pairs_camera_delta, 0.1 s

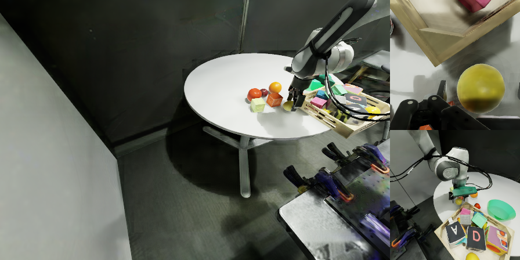R 497 -126 805, 8 69 71, -19 71 -67, 88. Camera 556, -7 -69 -72

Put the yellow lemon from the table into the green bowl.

position x=+0 y=+5 z=+7 rotation rx=+0.0 ry=-0.2 rz=-0.1
